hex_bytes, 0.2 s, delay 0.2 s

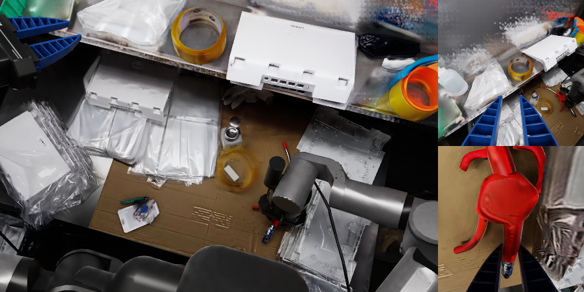R 160 1040 72, -1 98 -20, 90 -8 -43, 22. L -221 466 299, 67 50 55, 64 0 -77, 26. Camera 1062, 0 96 27, 100 0 0

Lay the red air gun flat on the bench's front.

7317A06F180B8077EBFFF800800800800800800BFB
